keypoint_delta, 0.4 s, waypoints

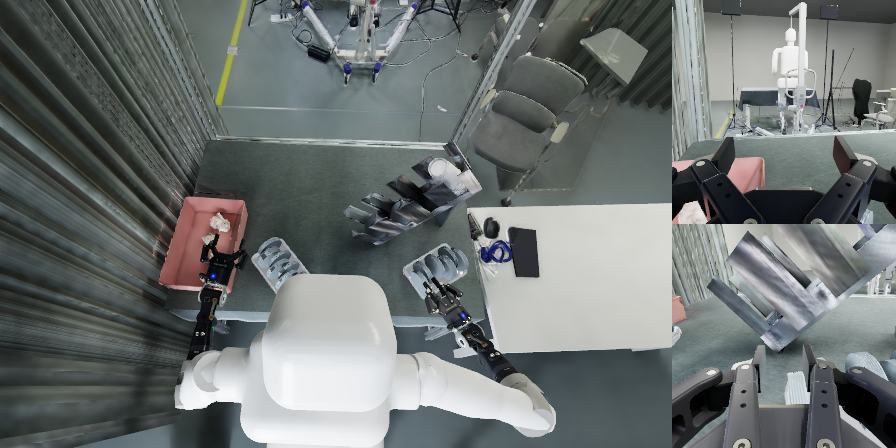R 340 1079 313, -48 12 87, 87 13 47, 34. L -339 1013 453, 20 -13 97, 98 -1 -20, 89. Camera 1223, 1 90 44, 100 -2 0

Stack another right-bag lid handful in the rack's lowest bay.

R528524475493518490499504499 L500500500496500501504500499
